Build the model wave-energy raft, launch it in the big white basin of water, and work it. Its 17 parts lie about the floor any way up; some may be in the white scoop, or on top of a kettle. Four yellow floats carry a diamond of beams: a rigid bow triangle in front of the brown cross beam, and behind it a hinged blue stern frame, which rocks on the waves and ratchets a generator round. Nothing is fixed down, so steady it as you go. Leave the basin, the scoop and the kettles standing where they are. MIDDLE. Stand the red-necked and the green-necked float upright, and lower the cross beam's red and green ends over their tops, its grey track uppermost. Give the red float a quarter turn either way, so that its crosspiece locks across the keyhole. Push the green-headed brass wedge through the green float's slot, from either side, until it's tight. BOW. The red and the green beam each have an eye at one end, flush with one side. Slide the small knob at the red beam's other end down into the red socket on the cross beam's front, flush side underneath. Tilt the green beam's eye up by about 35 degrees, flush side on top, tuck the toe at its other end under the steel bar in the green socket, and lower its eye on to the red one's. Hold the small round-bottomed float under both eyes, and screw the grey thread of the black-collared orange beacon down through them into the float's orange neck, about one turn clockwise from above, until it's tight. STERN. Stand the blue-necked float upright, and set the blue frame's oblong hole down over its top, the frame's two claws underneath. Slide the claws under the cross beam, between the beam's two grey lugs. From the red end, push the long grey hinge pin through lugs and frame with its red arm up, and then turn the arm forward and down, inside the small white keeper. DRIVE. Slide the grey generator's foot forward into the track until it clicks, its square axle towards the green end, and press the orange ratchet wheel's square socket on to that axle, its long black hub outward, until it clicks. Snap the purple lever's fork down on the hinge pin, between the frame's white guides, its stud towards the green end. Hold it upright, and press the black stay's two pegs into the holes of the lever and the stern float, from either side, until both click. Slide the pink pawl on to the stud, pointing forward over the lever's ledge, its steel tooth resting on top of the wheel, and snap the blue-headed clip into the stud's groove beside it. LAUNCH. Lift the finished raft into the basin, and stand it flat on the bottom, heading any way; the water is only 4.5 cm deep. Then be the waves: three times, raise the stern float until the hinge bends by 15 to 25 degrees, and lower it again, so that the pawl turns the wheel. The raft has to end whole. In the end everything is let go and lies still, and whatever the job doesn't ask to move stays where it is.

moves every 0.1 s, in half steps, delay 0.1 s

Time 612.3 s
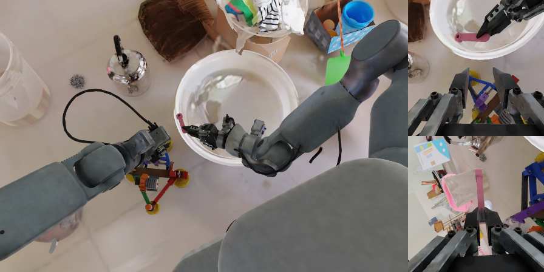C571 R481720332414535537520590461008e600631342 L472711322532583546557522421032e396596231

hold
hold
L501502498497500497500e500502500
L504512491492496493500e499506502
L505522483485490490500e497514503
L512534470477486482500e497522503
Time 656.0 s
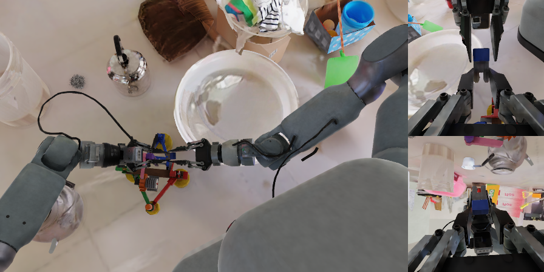C571 R471710307402521501503517402028e606635339 L475717309588547509500519402019e396639222

R503510503499496525500
R500506506499496525500e511558477
R499508504499498513471e514542480
R502510507501502503471
R501502503502502501481
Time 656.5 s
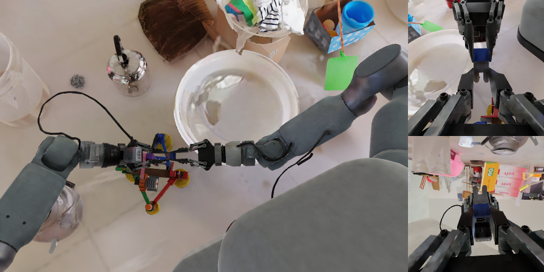C571 R471711307400505498503517401020e607644336 L475717309588547509500519402019e396639222

R501502503500500500481
R501502503500500500481
hold
hold
hold
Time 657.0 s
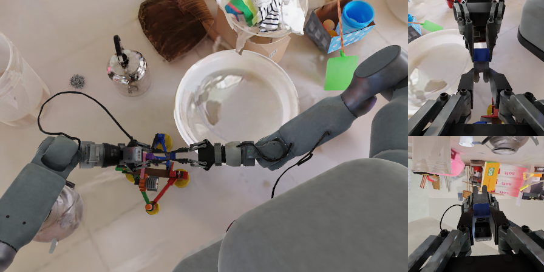C571 R471711307400505498503517402020e607644336 L475717309588547510500519402019e396639222

hold
L499498497500500500514
L499500497500500500512
L500500500499500502509
hold
hold
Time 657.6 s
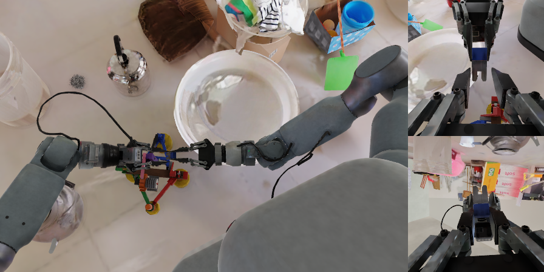C571 R471711307400505498502518402020e607644336 L475717309587548510500519402028e396639222

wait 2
L490496498500500500505
L477490498500500500505
L468486498
Re521514485 L467486502
Re526516482 L470488501
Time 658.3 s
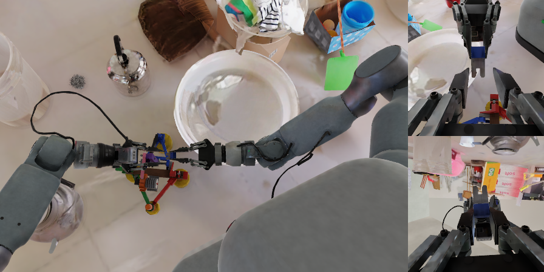C571 R471711307400505498503517402020e608644336 L471715308587548509500519402033e395638221

L470488501
L468488500
L475490503
Re522516483 L474498505500500504507
Re525518480 L473504504500500506507
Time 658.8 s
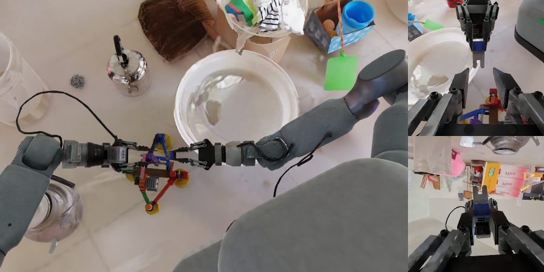C571 R471711307400505498503517402020e610646334 L465713308587548509500519402033e395636220

L467508507500500506505
L467510507
L467510507499500504500
L469508507498498506500
Re520514482 L469506509
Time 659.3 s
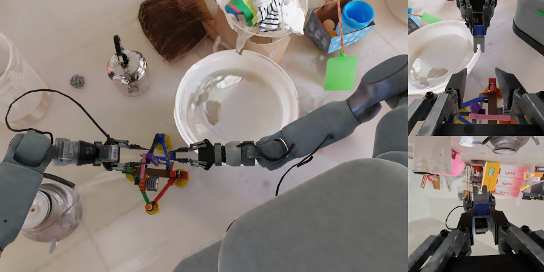C571 R471711307400505498502517402020e613648332 L458715310585553508498518402039e395636221

Re521516480 L479506505499500504500
R495502502500502496490 L478508506499500504508
R489504502498502493490 L478512506500500506508
R487502501497502492490 L472516506500500506506
R486502499497500492490 L472516506498500506500
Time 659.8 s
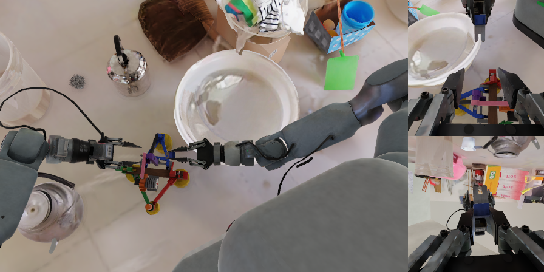C571 R470713308400510500501516401020e614649330 L452718311582556507497517401046e395636223

R485500500498500493490 L471516508498500506500
R485500500498500493490e506510491 L471516508500500506500
R485500500497500492490e507512492 L469516507500500506500
R489500502498502495490 L477512504
R489502502498502493490 L479514505498500506505
